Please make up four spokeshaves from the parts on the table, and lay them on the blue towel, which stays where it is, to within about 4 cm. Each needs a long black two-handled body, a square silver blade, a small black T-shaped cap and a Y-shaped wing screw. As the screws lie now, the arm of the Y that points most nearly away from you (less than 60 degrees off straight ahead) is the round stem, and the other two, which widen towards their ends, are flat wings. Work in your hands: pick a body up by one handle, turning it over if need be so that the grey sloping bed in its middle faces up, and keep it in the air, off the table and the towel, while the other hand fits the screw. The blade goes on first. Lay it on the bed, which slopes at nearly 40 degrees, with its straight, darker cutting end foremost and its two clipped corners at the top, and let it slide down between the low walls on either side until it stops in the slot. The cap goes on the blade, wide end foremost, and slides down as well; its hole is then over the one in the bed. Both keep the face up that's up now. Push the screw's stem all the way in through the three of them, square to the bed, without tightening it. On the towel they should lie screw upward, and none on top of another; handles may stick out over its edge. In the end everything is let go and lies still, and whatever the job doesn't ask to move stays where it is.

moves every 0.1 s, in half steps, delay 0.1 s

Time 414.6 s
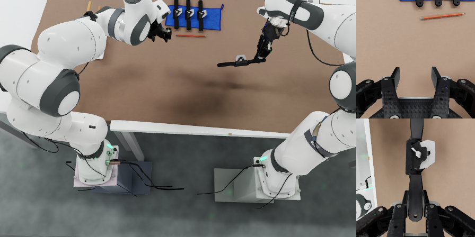C568 R591745417478589461509542590024e628643332 L486746443518595526597486482057e420644330

L457492495508498503500
L461490495508498503500
L464490496508498503500
L464490496506498504500
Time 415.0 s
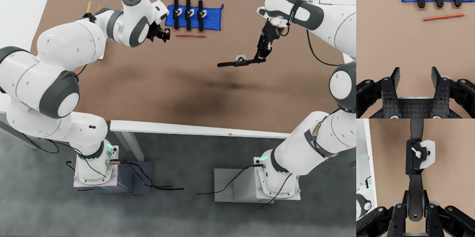C568 R591745417478589461509542590024e628643332 L485746443518595527597487481057e420644328

L466490495505498502500
L470490493
L479492495
L492496493
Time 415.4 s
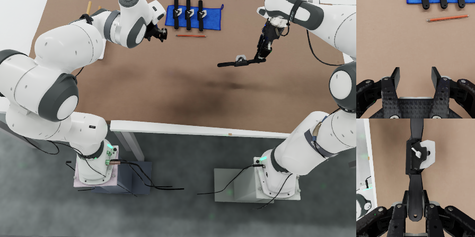C568 R591745417478589461509542590024e628643332 L481746443517594529598488482057e419644326

L502500495
L508502498
L509504500
L510504502
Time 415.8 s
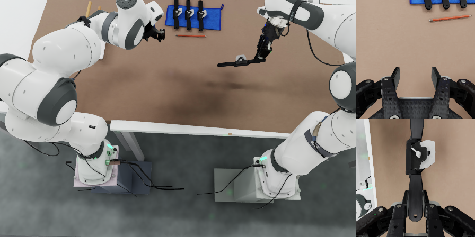C568 R591745417478589461509542590024e628643332 L479745442516594530598489482057e419644324

L508504503
L508504503
L506504504
L506504504
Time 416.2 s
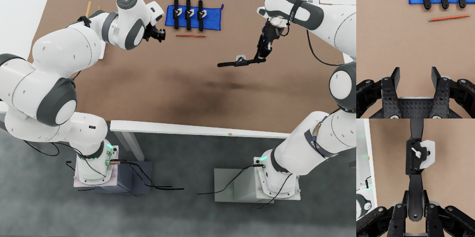C568 R591745417478589461509542590024e628643332 L480745442516594530598489482057e419644324

L506504504
L506504504
L506504504
L506502504
L506500504
L504498503
